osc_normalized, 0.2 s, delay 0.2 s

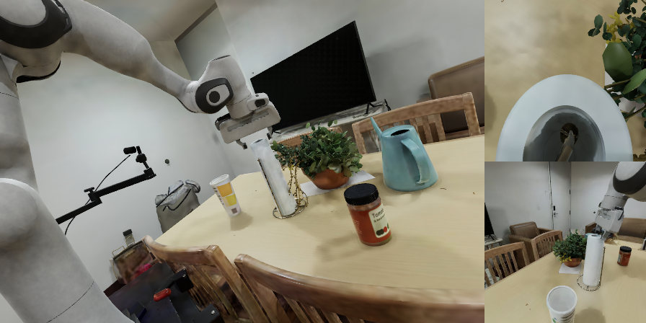R 612 104 295, 17 21 -96, 78 -62 0, 78. Camera 166 -556 416, 47 86 -21, 76 -51 -40

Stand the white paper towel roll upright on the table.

[0.004, 0.011, -0.037, 0.000, 0.000, 0.000, -1.00]
